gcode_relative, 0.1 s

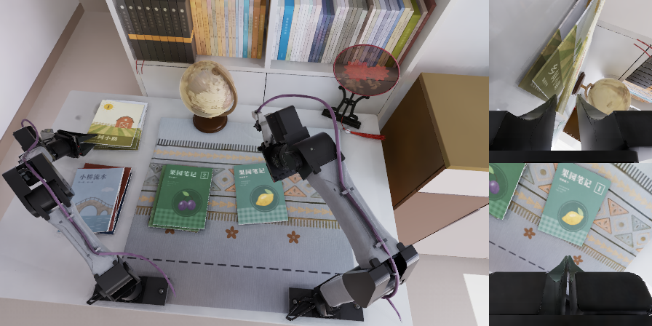R 287 -102 263, 43 26 -86, 52 -85 0, 0. L 482 535 55, 82 -33 -46, 48 -3 88, 26. Camera -100 -35 966, 50 2 -87, 7 -100 2

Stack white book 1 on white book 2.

T1 G91 G1 X-0.3 Y0.1 Z-0.1
T2 G91 G1 X-2.2 Y-0.6 Z-1.4 A0.9 B1.4 C-0.3 S29.8
